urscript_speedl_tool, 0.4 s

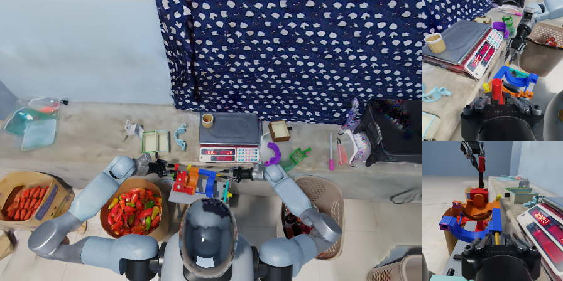R 49 1282 566, -92 37 16, 15 -4 99, 24. L -175 1159 540, 66 70 29, 36 5 -93, 23. Camera 1334, 0 85 52, 100 0 0

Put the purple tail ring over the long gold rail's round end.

speedl(in_tool([0.002, 0.000, -0.032, 0.00, 0.00, 0.00]), a=5) # right
rq_move(192) # right
speedl(in_tool([0.000, 0.000, 0.000, 0.00, 0.00, 0.00]), a=5) # left
rq_move(200) # left
